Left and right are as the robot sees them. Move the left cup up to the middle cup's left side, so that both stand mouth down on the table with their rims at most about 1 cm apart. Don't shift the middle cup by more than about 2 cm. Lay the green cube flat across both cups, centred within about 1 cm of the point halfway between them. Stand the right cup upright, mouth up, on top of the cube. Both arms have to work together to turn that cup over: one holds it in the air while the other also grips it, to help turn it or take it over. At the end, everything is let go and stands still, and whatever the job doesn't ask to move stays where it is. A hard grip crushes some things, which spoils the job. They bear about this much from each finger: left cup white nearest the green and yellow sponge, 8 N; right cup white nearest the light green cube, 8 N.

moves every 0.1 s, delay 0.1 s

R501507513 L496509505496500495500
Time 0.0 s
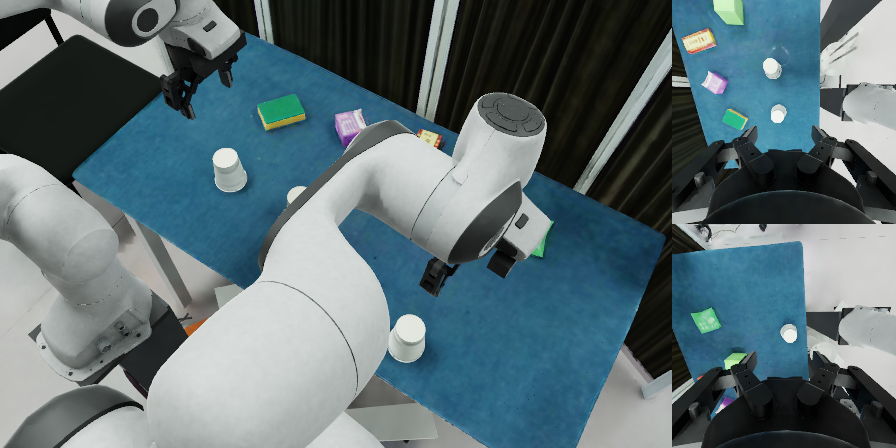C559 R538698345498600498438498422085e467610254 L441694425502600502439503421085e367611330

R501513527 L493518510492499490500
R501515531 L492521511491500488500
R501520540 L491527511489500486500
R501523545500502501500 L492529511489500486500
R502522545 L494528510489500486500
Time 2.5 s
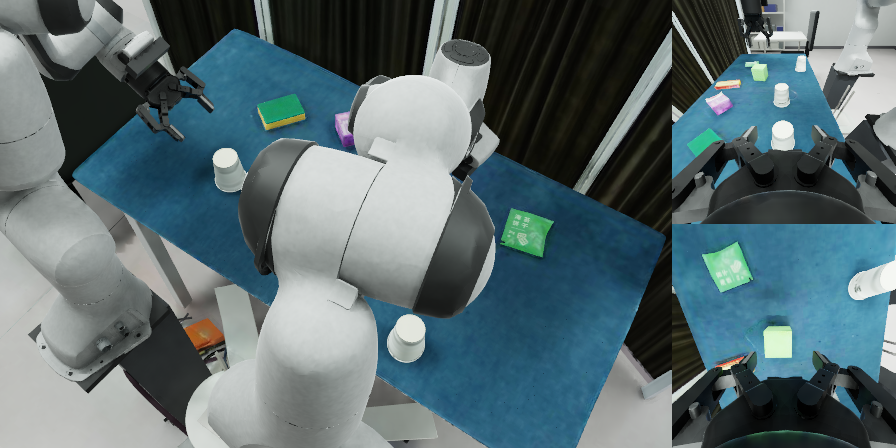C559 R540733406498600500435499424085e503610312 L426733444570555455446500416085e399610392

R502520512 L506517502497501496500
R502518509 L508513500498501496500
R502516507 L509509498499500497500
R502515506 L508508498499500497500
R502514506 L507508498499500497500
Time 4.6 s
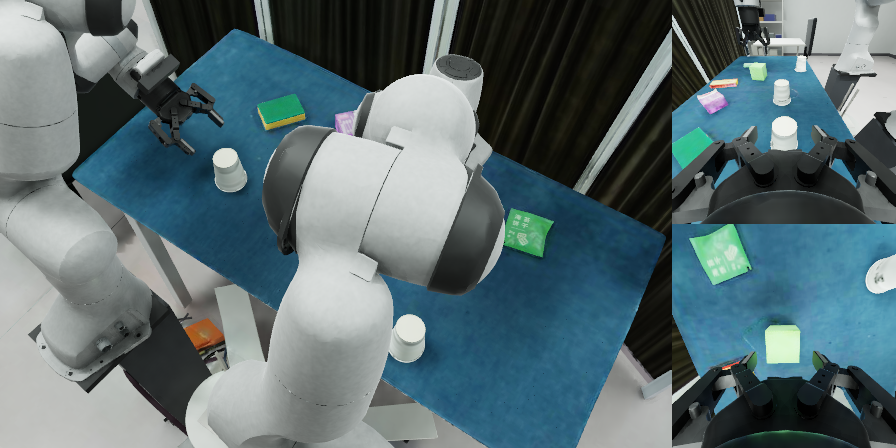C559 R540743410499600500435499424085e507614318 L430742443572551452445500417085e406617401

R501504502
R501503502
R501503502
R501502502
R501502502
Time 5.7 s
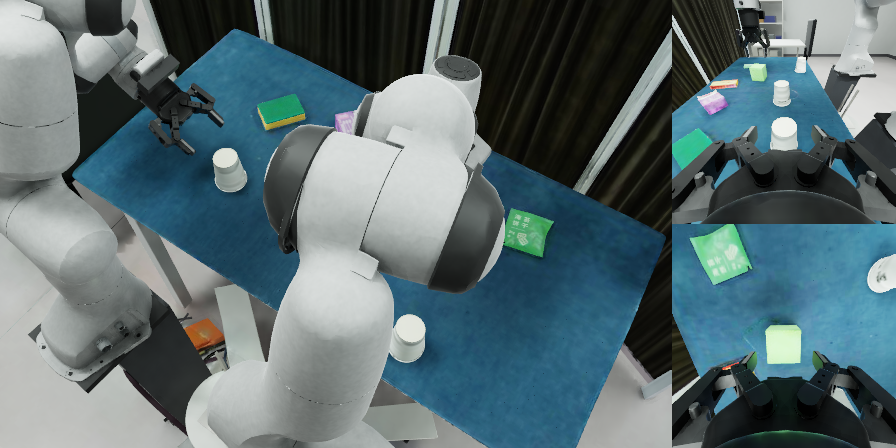C559 R541744410499600500434499425085e507614319 L430742443572550452445500417085e407617402

hold
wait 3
R500511500 L509510495
R500522500 L518520489
R500522500 L516520489
R500524499 L517525485
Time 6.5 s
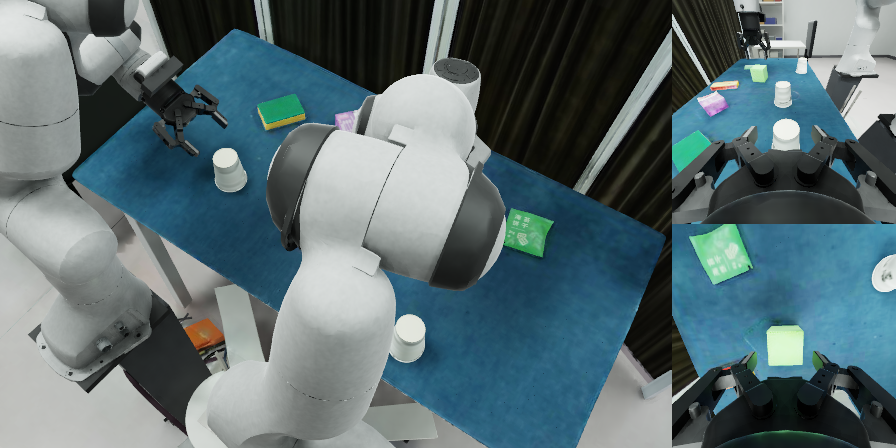C559 R541747411500600500434500425085e508616321 L434744441573548452445500417085e408618403

R500522499 L515526485
R500519499 L515525485502500503500
R500514500 L511520487502500503500
R500512500 L510517488502500503500
R500510500 L509514490502500503500
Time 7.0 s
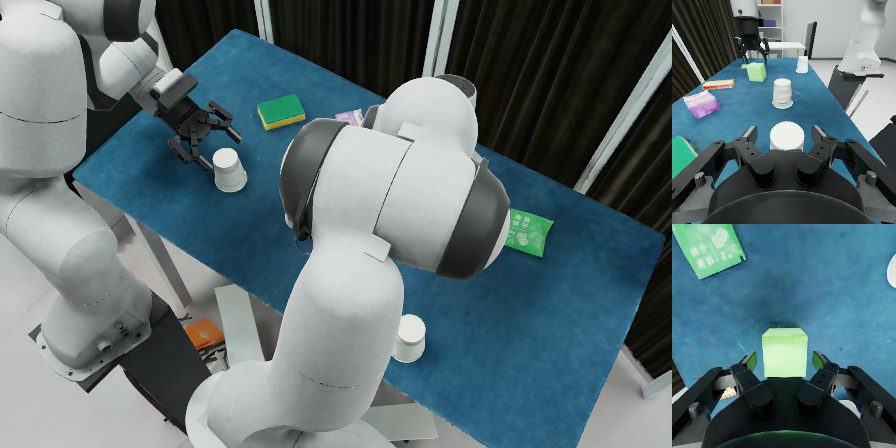C559 R541754410500600500434499425085e510618324 L439750438573547451444500417085e411620405

R500508500 L508513491503499503500
R500507500 L507512491503500503500
R501507500 L506512491502500504500
R501507500 L506511491502500504500
R501507500 L506511491502500504500
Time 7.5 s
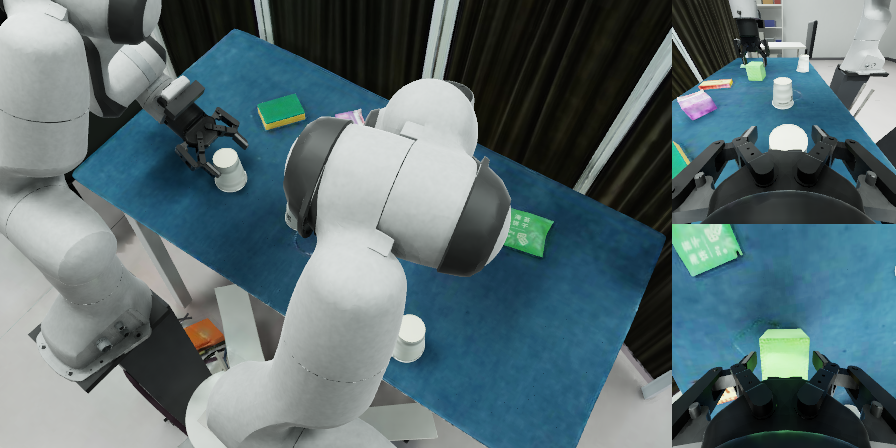C559 R541757410500600500434499425085e511620326 L443752436574547451445500417085e413621405

R500506500 L505511491502500504500
R500504501 L503509492502500503500
L500508494502500503500
L499507495503500503500
L499506496503500503500
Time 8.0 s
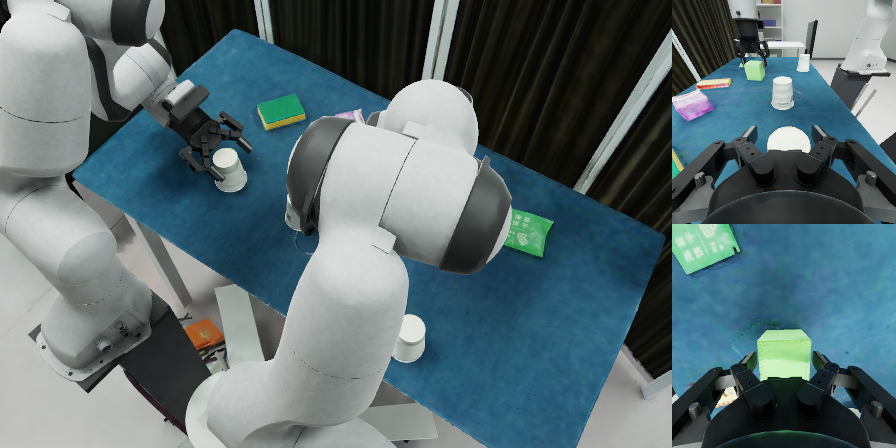C559 R541759410499600500434499425085e511621327 L444754435573547451444500417085e414622406

L499506496502499504500
L499505496502499504500
L499505496502500504500
L499505496502500504500
L499505496502500504500
L499505496502500504500
L499505495502500504500
L499505495502500503500
L500503495502500503500
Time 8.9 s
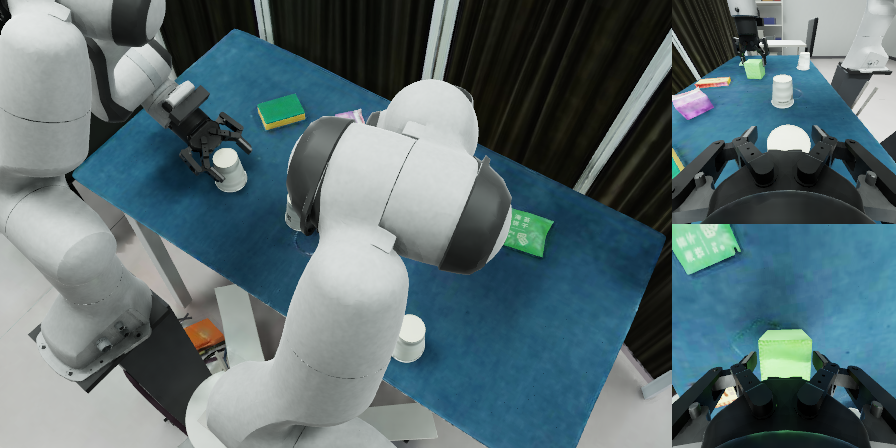C559 R541759410500600500434500425085e511621327 L444755435573548451444500417085e414622406

L499502497
L499501497
L500501497
L500500497
L500500497
L500500497
L500500497
L500500497
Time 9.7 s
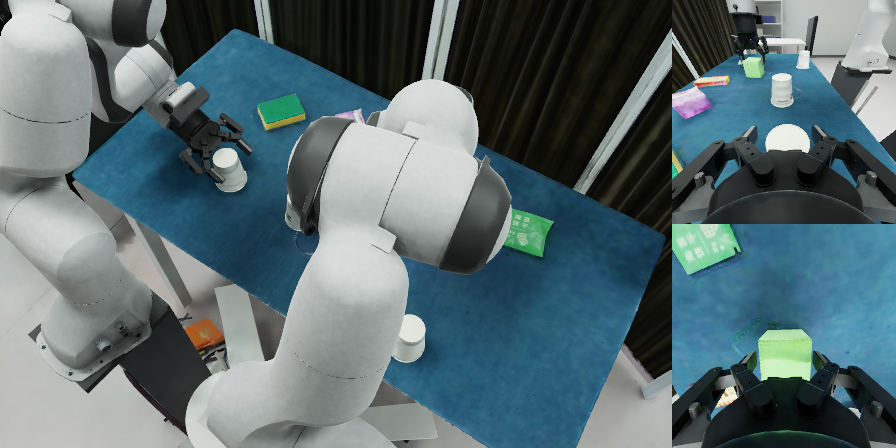C559 R541759410500600500434500425085e511621327 L444755434572549451444500417085e415622405

L500499497
L500498498
L500497499
L499497500
L499498501
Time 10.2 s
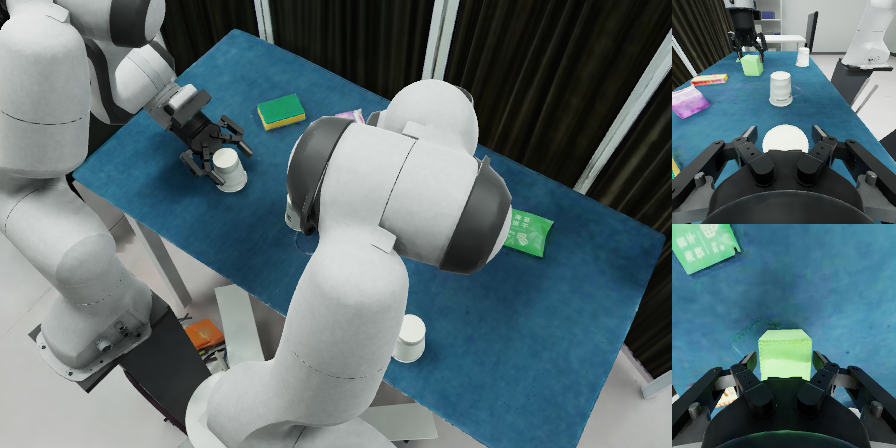C559 R541759410500600500434500425085e511621327 L444756433572550452444500417085e415621404

L499498501
L499498501
hold
R500500499500500500465 L499499501499499500466
R500500499500500500465 L499499501499499500466
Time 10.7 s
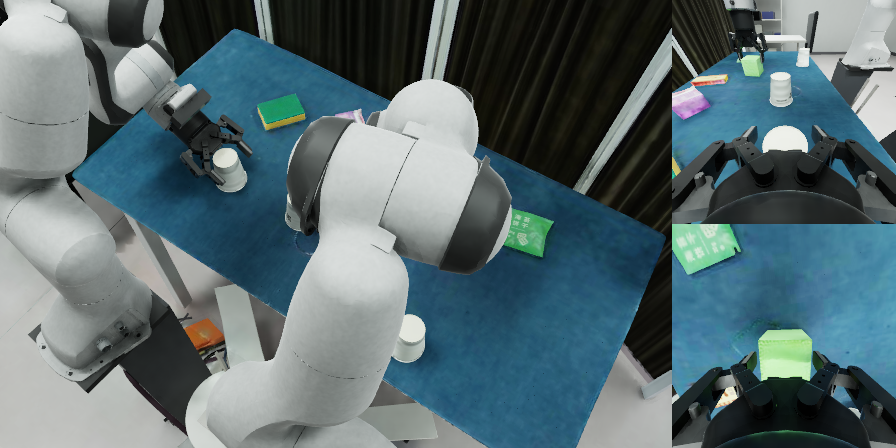C559 R541759410500600500434500425083e511621327 L444755433572550452444500417083e414621404

R500500499500500500469 L499499501499499500469
R500500499500500500479 L499499501499499500479
R500500499500500500488 L499499502499499500489
R500500499500500500489
R500500499500500500489
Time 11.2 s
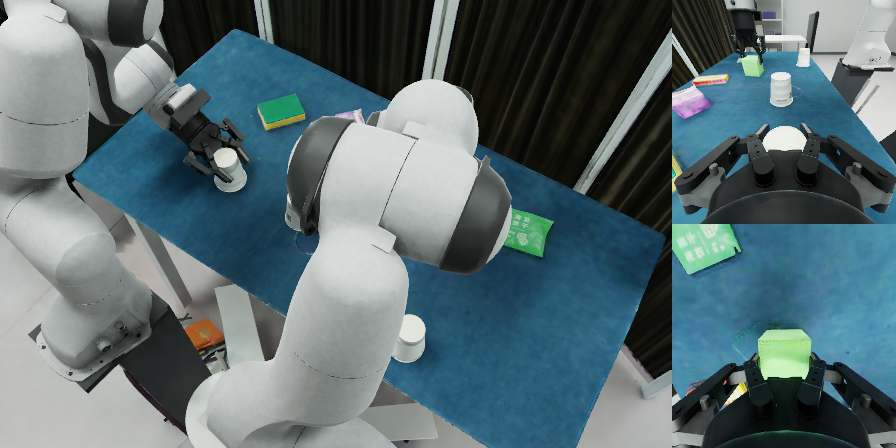C559 R541759410500600500434500425061e511621327 L444755433572550452445500417050e414621404

hold
hold
hold
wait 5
R500486499 L501491500
R500472499 L501483499
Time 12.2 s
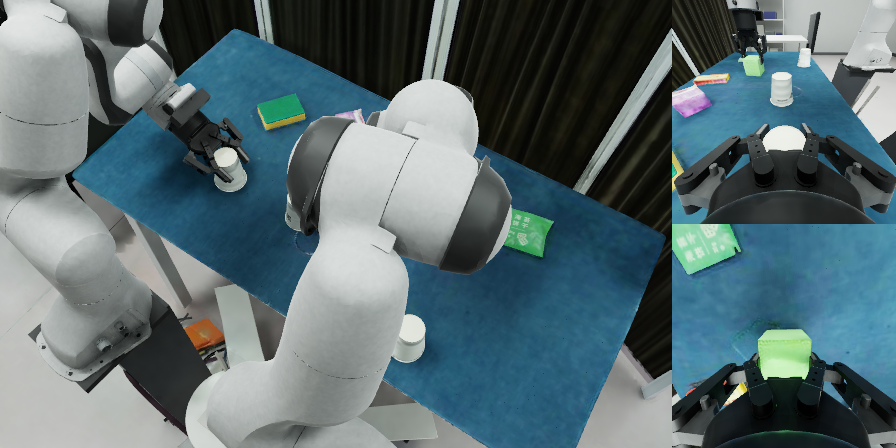C559 R541759410500600500434500425061e511620326 L444755434572550453445499416050e414620404

R500457499500499500490 L503478498
R499446498 L505475495
R497442495499498501490 L505476491
R488442495499497502490 L510479486500503500500
R479445496498496503490 L514482483501503501500
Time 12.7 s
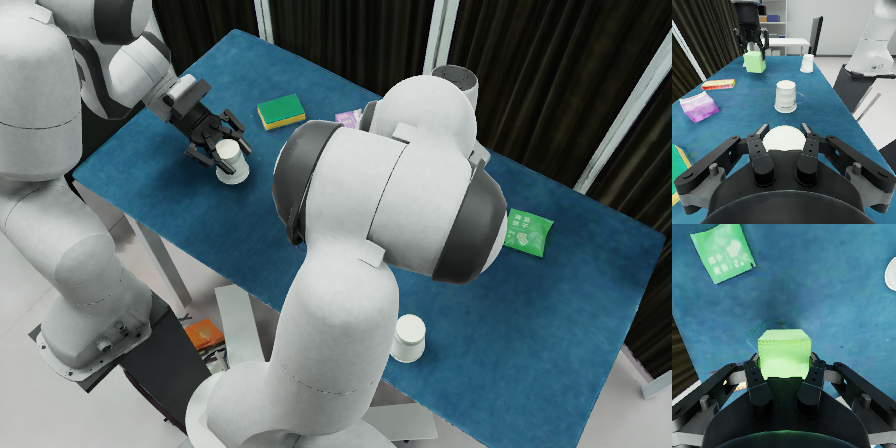C559 R543747412502600502434503425061e508616321 L446749435574549454447500415050e412617400

R473451496498495503490 L515486482501503501500
R462463497498495504490 L517491481501503502500
R453474498498495504490 L518495482502502502500
R448483498498495504490 L519498483502501502500
R444489499498496503490 L521502484502501502500
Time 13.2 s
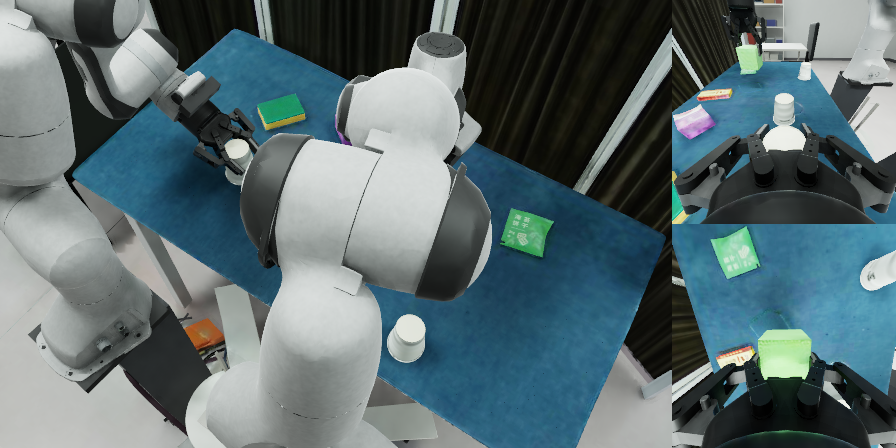C559 R534733413502600502438503421061e502611315 L453744430573548451445499416050e410614395

R443491499498497503490 L523505484502500502500
R445492499498497503490 L523507485502500502500
R447492498498498503490 L521510486503500502500
R452492498498498502490 L517511488503500502500
R458492497 L514512490503500502500
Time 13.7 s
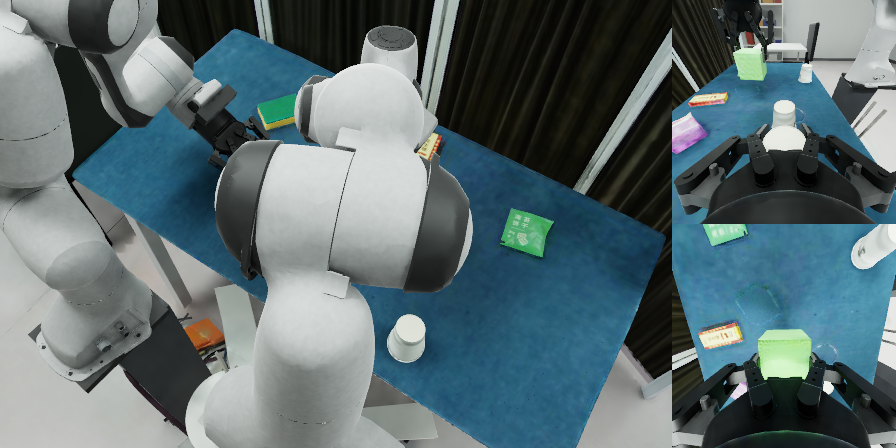C559 R515733415502600501442502418061e498610314 L461745425573548451445499417050e411613393

R466492497 L510511492503500502500
R472492496499499502490 L508512494502500502500
R477492496 L507513494
R480492495 L506514495503500502500
R481492496 L505515495503500502500
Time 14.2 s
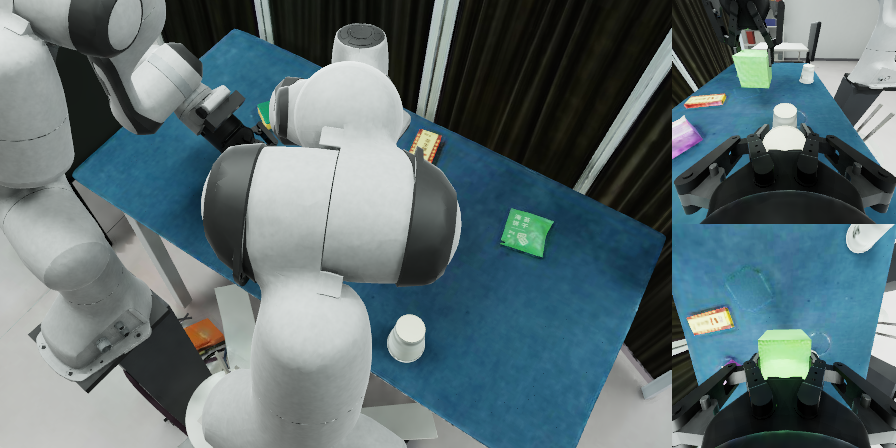C559 R505733416501600501444502417061e495610314 L465746423573548451445499416050e413613392

R482492496 L505515495503501502500
R482492496498500502490 L505514495503501501500
R483492496 L504514496503502501500
R483492496498499501490 L504515496503502501500
R486492495 L503514497503502501500
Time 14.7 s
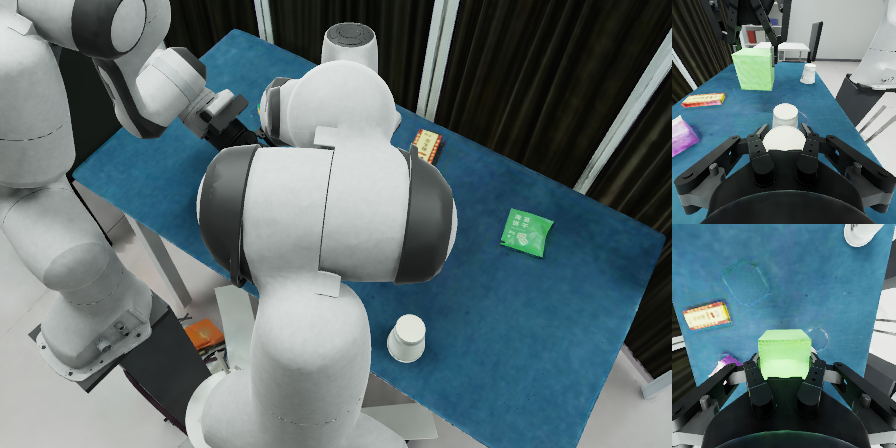C559 R501733417501600501445502417061e494610314 L466748422573548452446498416050e414614392

R489493495 L502513498504502501500
R492493495 L502512499504502501500
R494493495 L501511500504502501500
R494493495 L501510500504501501500
R494493495 L501510500504501501500
R494493495 L501510500504502501500
R494493495 L501510499504502501500
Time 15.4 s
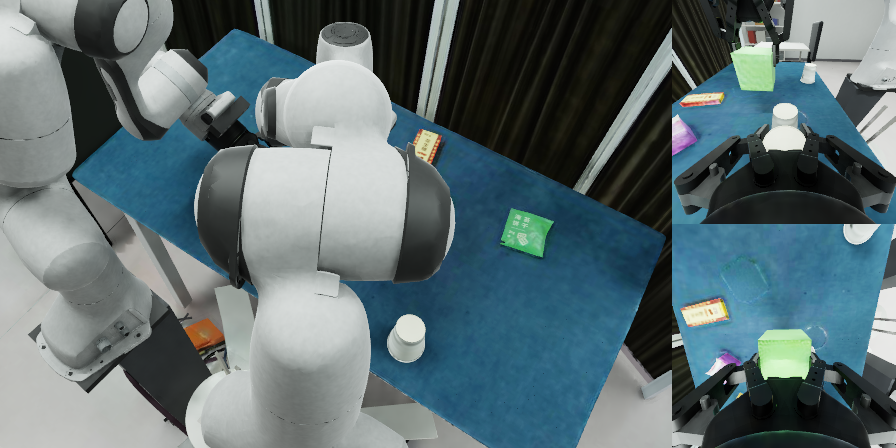C559 R500733417501600501445501416061e494610314 L467748421573548452446498416050e414614393

R495493496 L501510499504502501500
R496495498 L501510499504502501500
R497498499 L501510499504502501500
R497499499 L501510499504502501500
R497500499 L501509499503501501500
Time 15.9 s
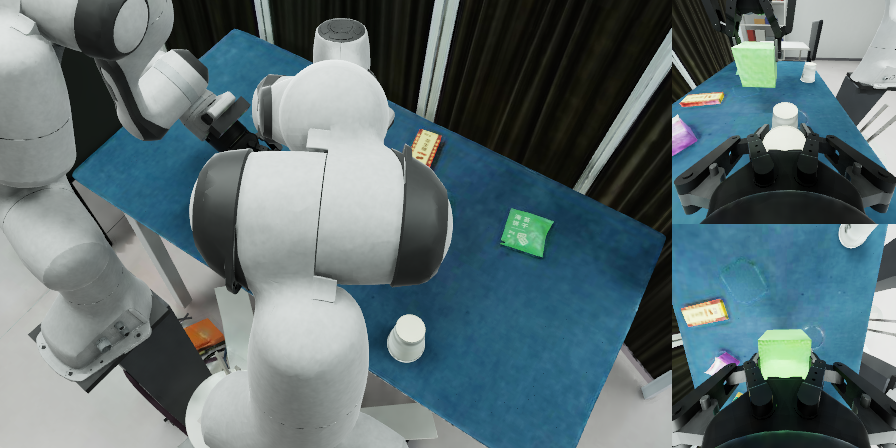C559 R499731416501600500445501416061e493609313 L467749421573549452445499416050e415614393

R497500499 L501507499
R497500499 L500504499
R497500499 L499502500
R498500499
hold
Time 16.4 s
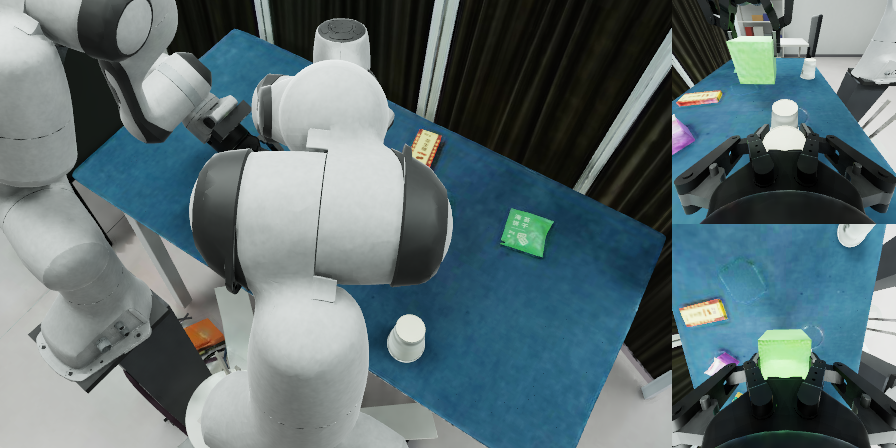C559 R498731415501600500445500417061e493609313 L467751421572550452445500416050e415615393

hold
hold
hold
L504505497
L508510494
L509514492
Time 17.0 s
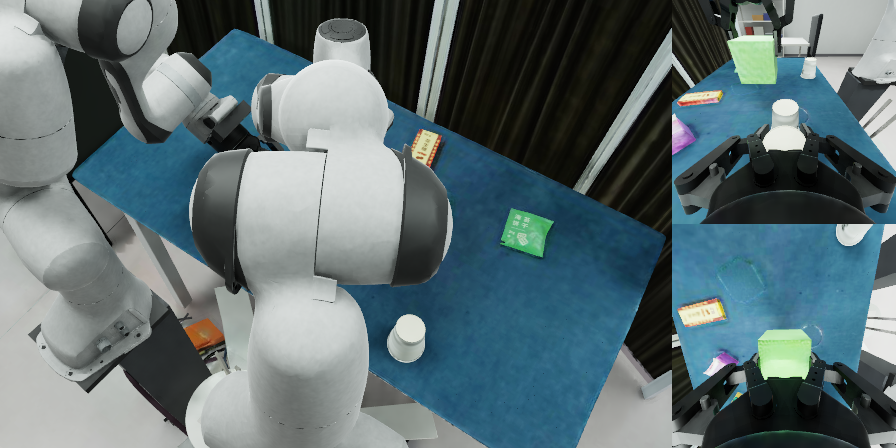C559 R498731415500600500444500417061e493609313 L468751421573550453446500416050e416615393

L508516492
L505513494500501501527
L503508498500501500527
L502503501500501500524
L502500503500500500515
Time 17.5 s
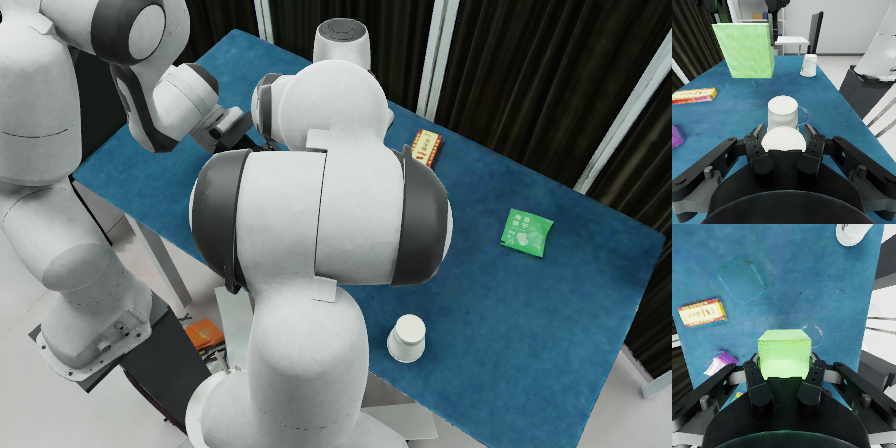C559 R498731415500600500445500417061e493609313 L469755418572550452445500416068e419617395

L502499503500500500506
L502499503
L502499503
L502499503
L502499503
L502499503
L502500502
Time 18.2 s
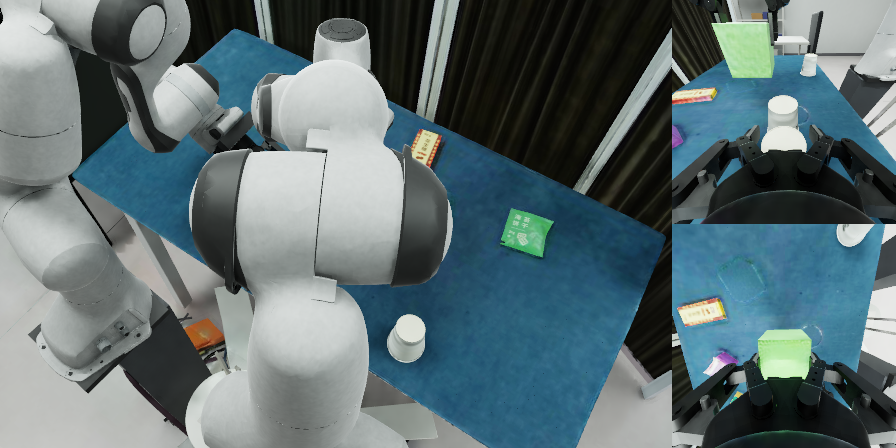C559 R498731415500600500445500416061e493609313 L469755419572550453445500416078e419617395

hold
L491491507499500500507
L481482513499500500507
L480481513
R494500501 L473472516
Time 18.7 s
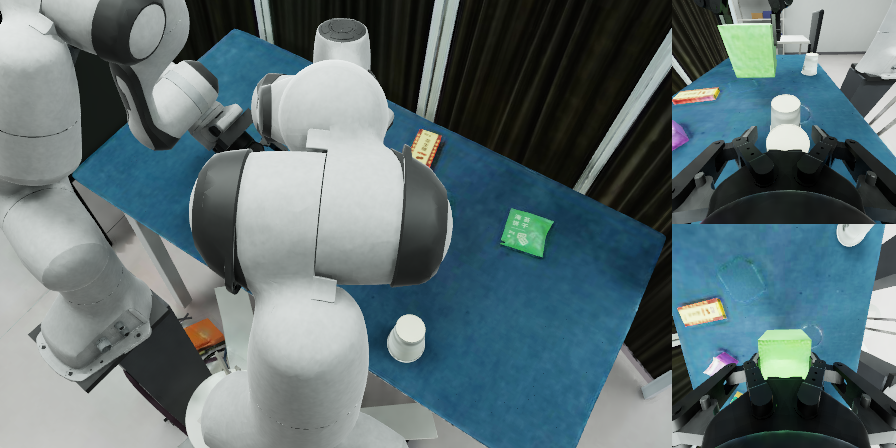C559 R498731415500600500445500416061e493609313 L468755421572551453445501416085e418617395

R487500502 L470465516
R481500503 L468461515497501499500
R470500505 L466457516497501499500
R461501506 L465456516497501499500
R459501507 L467459514496501499500
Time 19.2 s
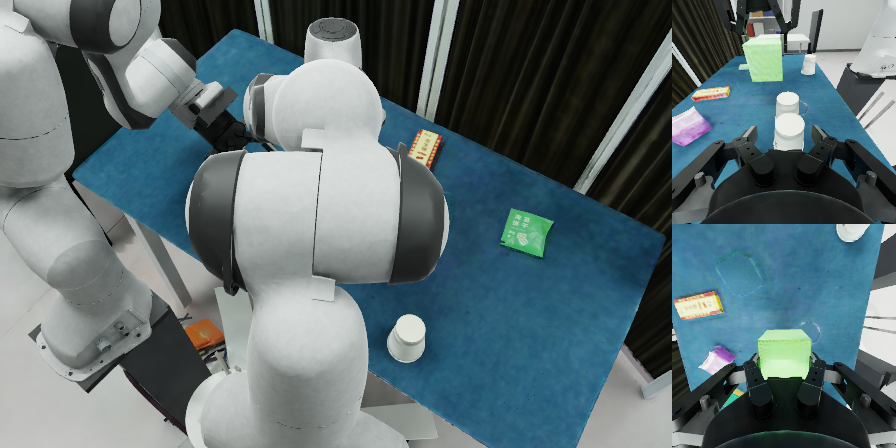C559 R493731416500600500447500415061e492609313 L458747429572552454445502416085e411613393

R458504508500503500490 L469461511496500499500
R462506508500503500490 L472466508496501499500
R467508509500504500490 L475470505496501499500
R473510510500504500490 L479474503496501499500
R478513511500503499490 L484480499496501499500
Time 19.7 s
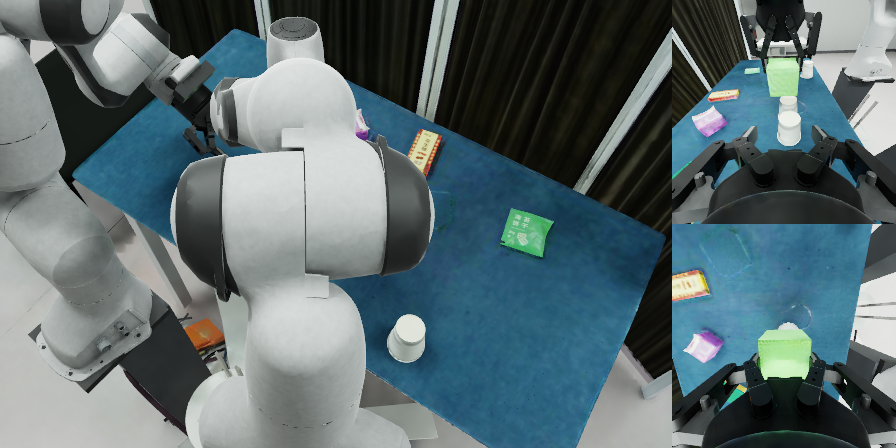C559 R479731416499600500447499415061e490609313 L449737435573552455446503416085e403610390

R483514511500503499490 L489485496496502500500
R486515511501503499490 L492488493496502500500
R489514512501503499490 L493489492496502500500
R490514512502502498490 L493490492496502500500
R491513513502502498490 L493490492496502500500
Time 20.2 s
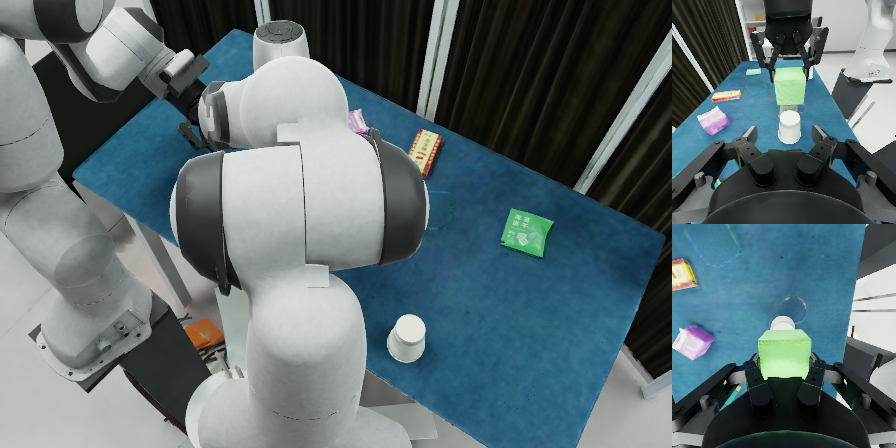C559 R473733416498600498446497416061e489610316 L448736437573552455446503416085e402610390

R490513513502502498490 L493490492496502500500
R490512513503502499490 L493490493496502500500
R492511513503502499490 L493490493496502500500
R495509513503502498490 L494490495497501500500
R496508513503502498490 L494491496
